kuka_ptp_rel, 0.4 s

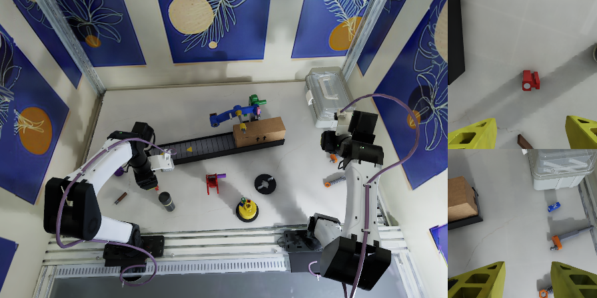R joints -18 54 55 -47 -9 -9, 269 -368 229, 68 -8 -73, -11 -99 0, 33. L joints -12 81 54 -62 -1 59, 225 260 92, 2 0 -100, -94 -33 -2, 51. Camera -196 -23 941, 53 1 -85, -3 -100 -3

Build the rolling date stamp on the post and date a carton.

R: GRIP(33.5)
L: PTP_REL {A1 0.10, A2 0.01, A3 -0.09, A4 0.08, A5 0.00, A6 0.06}
